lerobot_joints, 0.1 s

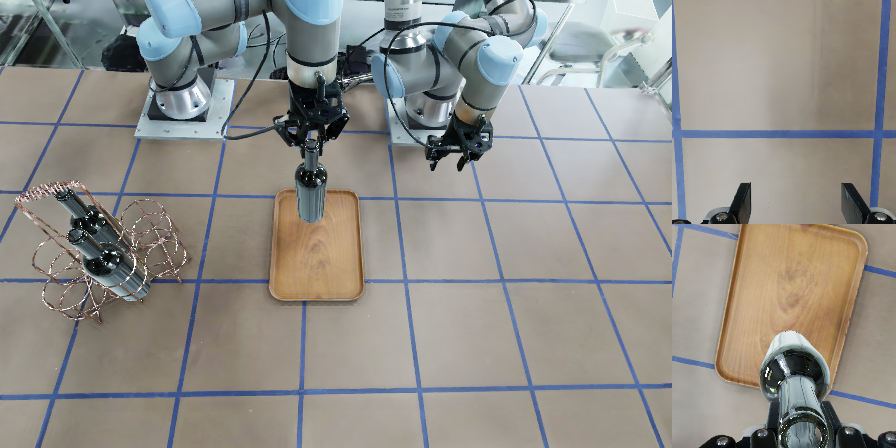R joints 121 -85 97 -103 -91 17, 381 7 268, 0 0 -100, 25 -97 0, 31. L joints -69 -66 -144 -59 90 21, 295 342 121, 0 0 -100, 1 -100 0, 64. Camera 872 11 825, -50 6 -86, 2 100 6
{"right_j1.pos": 121.4, "right_j2.pos": -85.4, "right_j3.pos": 97.5, "right_j4.pos": -103.5, "right_j5.pos": -91.2, "right_j6.pos": 16.7, "right_grip.pos": 35, "left_j1.pos": -69.4, "left_j2.pos": -65.6, "left_j3.pos": -144.2, "left_j4.pos": -59.2, "left_j5.pos": 89.9, "left_j6.pos": 21.2, "left_grip.pos": 73}

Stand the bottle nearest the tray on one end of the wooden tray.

{"right_j1.pos": 123.5, "right_j2.pos": -84.8, "right_j3.pos": 98.0, "right_j4.pos": -104.5, "right_j5.pos": -91.2, "right_j6.pos": 18.5, "right_grip.pos": 0, "left_j1.pos": -69.4, "left_j2.pos": -65.6, "left_j3.pos": -144.2, "left_j4.pos": -59.2, "left_j5.pos": 89.9, "left_j6.pos": 21.2, "left_grip.pos": 73}
